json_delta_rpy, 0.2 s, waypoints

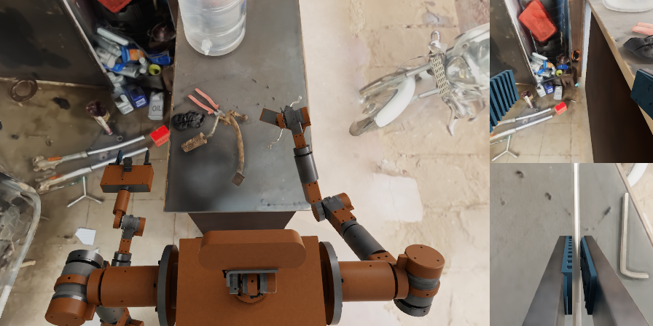R 591 -164 75, 45 -18 -87, -36 -93 0, 6. L 460 401 79, 92 2 -39, 0 -100 -3, 88. Camera -9 14 1246, 34 -2 -94, -2 -100 1

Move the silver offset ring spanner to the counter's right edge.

{"right": {"position": {"x": 27.6, "y": -8.8, "z": 20.1}, "rotation": {"roll": -0.3, "pitch": -0.6, "yaw": 4.0}, "grip": 0.00}, "left": {"position": {"x": -1.5, "y": -0.3, "z": -1.7}, "rotation": {"roll": 0.0, "pitch": 0.1, "yaw": 0.0}}}
